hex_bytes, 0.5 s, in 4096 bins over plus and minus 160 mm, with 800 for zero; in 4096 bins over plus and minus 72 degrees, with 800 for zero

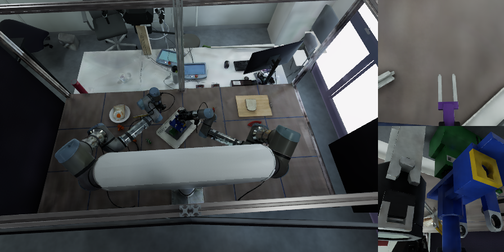R -106 1427 741, -86 50 14, -15 1 -99, 23. L -267 1515 849, 0 100 0, 99 0 16, 13. Camera 1651, 0 91 42, 100 0 0

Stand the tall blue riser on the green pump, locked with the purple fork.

82F7F6815800800800FF3800800800800800800FFC
